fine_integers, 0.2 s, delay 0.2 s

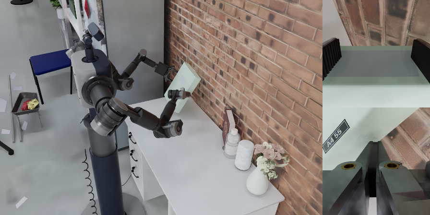R 679 146 189, 67 54 -50, 74 -54 41, 0. L 714 415 187, 75 -49 -45, 48 -6 87, 75. Camera -204 -1516 1366, 31 77 -56, 93 -37 0
67864,14562,18892,-22074,-14674,-15153,0,71367,41528,18729,17080,11755,4858,7480

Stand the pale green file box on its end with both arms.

74015,14725,19944,-20091,-16223,-19605,45,77285,41268,19819,14640,8853,7660,7466
